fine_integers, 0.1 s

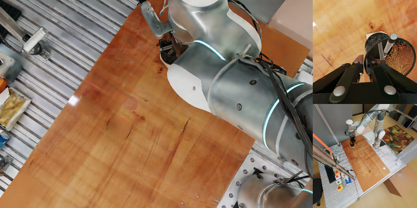R 462 -216 160, 2 -2 -100, 87 -49 2, 3. Camera 350 87 1069, 10 -15 -98, -84 -55 0
46185,-21602,15966,26959,15670,113,339

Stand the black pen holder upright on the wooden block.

46169,-21607,15827,26988,15644,135,2628
